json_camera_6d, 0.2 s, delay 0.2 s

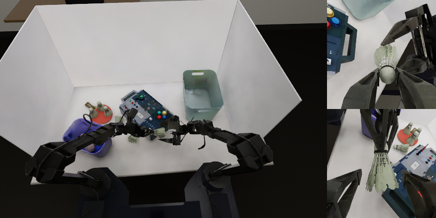R -15 125 931, -86 17 48, -2 -95 30, 70. L -70 118 913, 84 11 53, 52 11 -85, 24. Camera 1054, 0 -55 -83
{"right": {"position": [-0.015, 0.125, 0.931], "rotation": [-0.511, -0.250, -0.822, -0.024, -0.952, 0.304], "gripper": 0.070}, "left": {"position": [-0.070, 0.118, 0.913], "rotation": [0.155, -0.987, -0.037, 0.516, 0.113, -0.849], "gripper": 0.024}}

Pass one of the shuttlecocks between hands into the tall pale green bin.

{"right": {"position": [-0.030, 0.125, 0.939], "rotation": [-0.508, -0.254, -0.823, -0.014, -0.953, 0.303], "gripper": 0.070}, "left": {"position": [-0.070, 0.118, 0.913], "rotation": [0.154, -0.987, -0.039, 0.517, 0.114, -0.849], "gripper": 0.008}}
